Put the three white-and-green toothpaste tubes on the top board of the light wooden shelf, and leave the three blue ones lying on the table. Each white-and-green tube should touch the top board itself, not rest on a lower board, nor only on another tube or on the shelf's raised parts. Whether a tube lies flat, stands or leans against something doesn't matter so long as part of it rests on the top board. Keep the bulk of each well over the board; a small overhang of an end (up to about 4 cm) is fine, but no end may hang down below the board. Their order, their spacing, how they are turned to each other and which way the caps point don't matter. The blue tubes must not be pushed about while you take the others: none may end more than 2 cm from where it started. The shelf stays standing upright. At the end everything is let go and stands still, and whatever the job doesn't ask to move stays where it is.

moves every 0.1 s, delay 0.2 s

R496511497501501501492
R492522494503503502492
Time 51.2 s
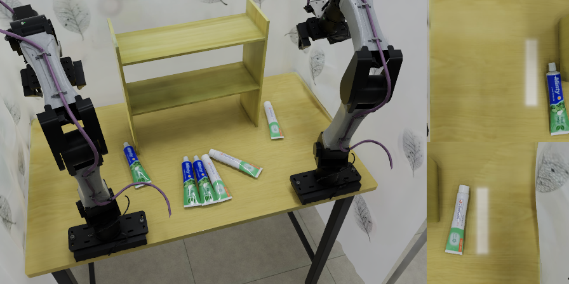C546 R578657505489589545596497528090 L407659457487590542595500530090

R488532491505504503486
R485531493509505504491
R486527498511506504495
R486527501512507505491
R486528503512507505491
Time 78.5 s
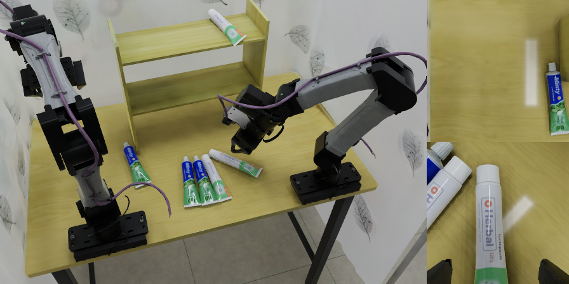C546 R521712458457586526550498587052 L407659457487590542595500530090

R497502500
R497501500
R498500500
hold
hold
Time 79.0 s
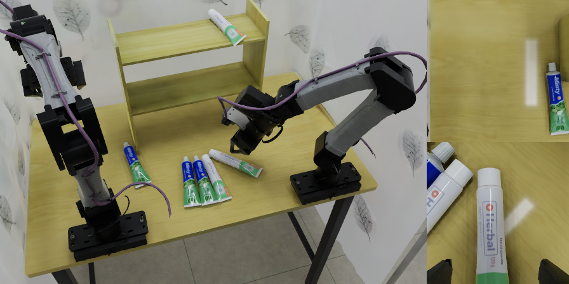C546 R520713458455585527550499587052 L407659457487590542595500530090

hold
hold
R500505499502499503500
R499508499504499506500
R497512500507498511500
R491507502509499516500
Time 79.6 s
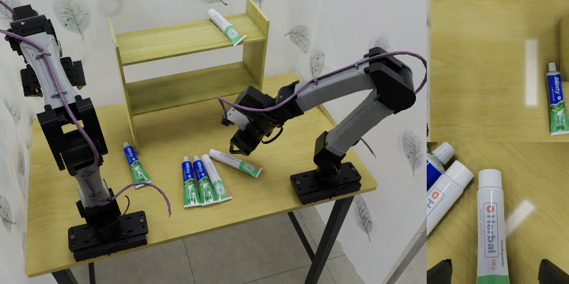C546 R520715458455585526549499587052 L407659457487590542595500530090

R486503505511499519500
R482500507511499520500
R479500509511500520500
R478502509511500519500
R478503509509500516500
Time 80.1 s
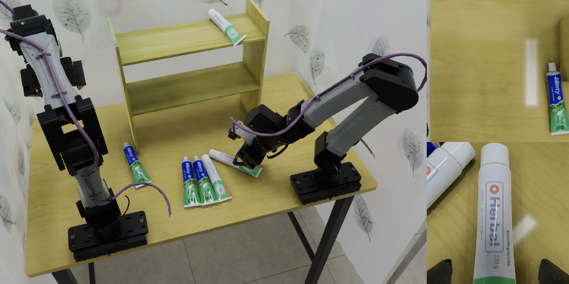C546 R522724456445578530547499588052 L407659457487590542595500530090

R476498510507501514500
R475492511506501513500
R478490511505501512500
R483493509505501509500
R487496508504501507500
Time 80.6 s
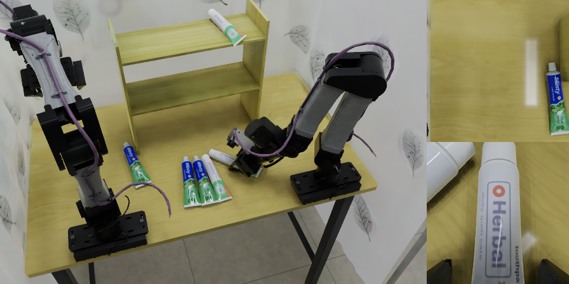C546 R518731457438571533546499589052 L407659457487590542595500530090

R490497507503501505500
R491498507503501505500
R492499507503501504500
R494499507503501503500
R496497506502501503500
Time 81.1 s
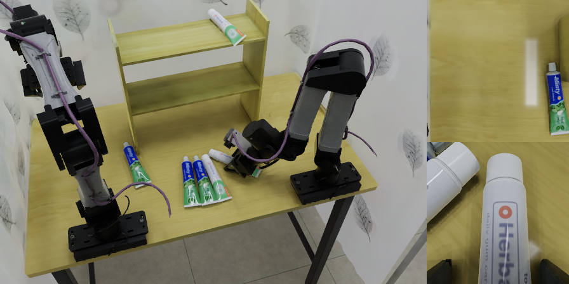C546 R515733458435568534546499589052 L407659457487590542595500530090

R498497505
R498498504
R498498503
R498498503
R499498503
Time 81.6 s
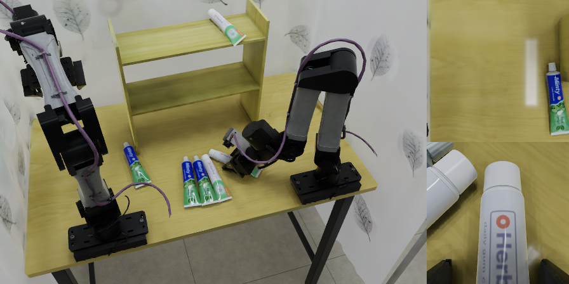C546 R514733459434566535546499589052 L407659457487590542595500530090

R499498502
hold
hold
hold
R500500500501500500460
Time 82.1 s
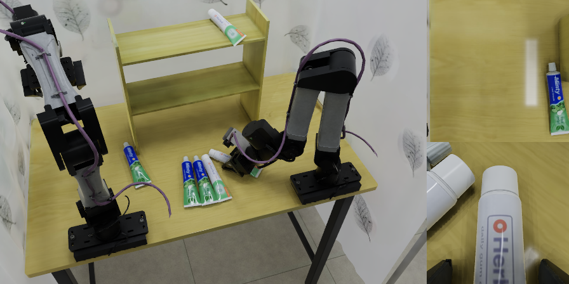C546 R514732459433565536547499589052 L407659457487590542595500530090

R500500500500500500460
R500500500500500500466
R500500500500500500467
R500500500500500500467
hold
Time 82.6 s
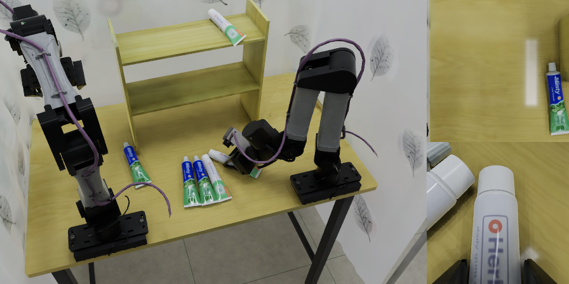C546 R514732459433565536547499589034 L407659457487590542595500530090

R500488500
R499476500
R496456500
R492444501501499500490
R491440501500499498490
R494445499500498494490
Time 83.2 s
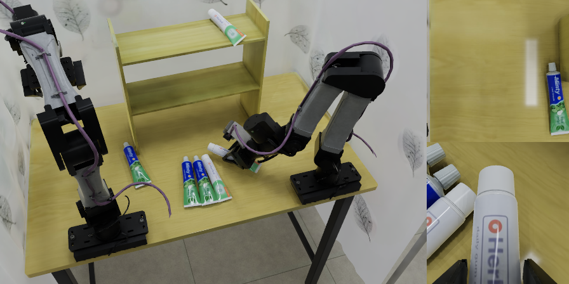C546 R512722460430562537547500589034 L407659457487590542595500530090

R495449497499497492490
R494447496499496493490
R492442495500495495490
R489438494500495498490
R488434493500494500490
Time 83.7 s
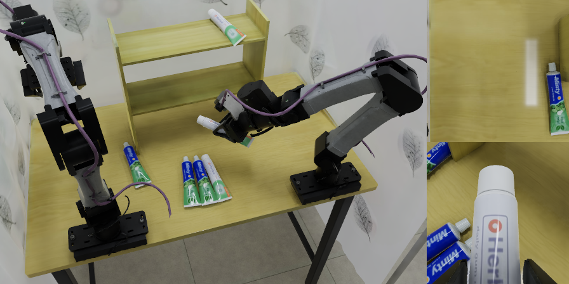C546 R505696461429560537545499589033 L407659457487590542595500530090

R487433491500494501490
R487433492500494501490
R486435492500494500490
R485436497500494500490
R484435500500495501490
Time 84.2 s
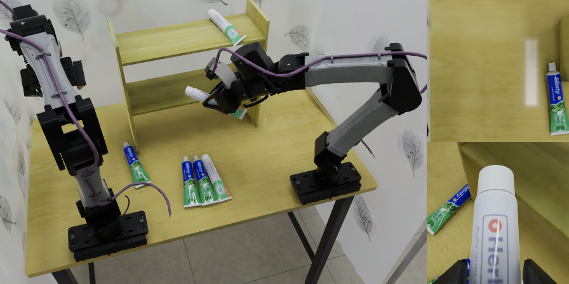C546 R498669461425556534541499591033 L407659457487590542595500530090

R482438509500497501490
R480441517500499501490
R477448529500502501490
R475455535500503500490
R476469536500504499490
